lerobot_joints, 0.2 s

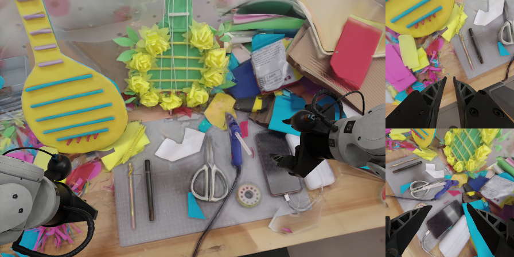R joints -137 -9 116 -132 48 42 16, 341 -213 148, 42 36 -83, 77 -63 12, 82. L joints 137 21 -113 -134 -128 40 39, 284 221 130, 13 -6 -99, -42 -91 0, 20. Camera 110 16 824, 39 -7 -92, -19 -98 0
{"right_j1.pos": -137.5, "right_j2.pos": -9.2, "right_j3.pos": 115.8, "right_j4.pos": -132.1, "right_j5.pos": 48.5, "right_j6.pos": 42.5, "right_j7.pos": 15.6, "right_grip.pos": 100, "left_j1.pos": 137.1, "left_j2.pos": 21.3, "left_j3.pos": -112.5, "left_j4.pos": -133.9, "left_j5.pos": -128.3, "left_j6.pos": 40.4, "left_j7.pos": 39.2, "left_grip.pos": 24}

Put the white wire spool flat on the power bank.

{"right_j1.pos": -142.7, "right_j2.pos": 4.0, "right_j3.pos": 115.7, "right_j4.pos": -131.7, "right_j5.pos": 57.5, "right_j6.pos": 41.4, "right_j7.pos": 9.2, "right_grip.pos": 100, "left_j1.pos": 137.1, "left_j2.pos": 21.3, "left_j3.pos": -112.5, "left_j4.pos": -133.9, "left_j5.pos": -128.3, "left_j6.pos": 40.4, "left_j7.pos": 39.2, "left_grip.pos": 24}
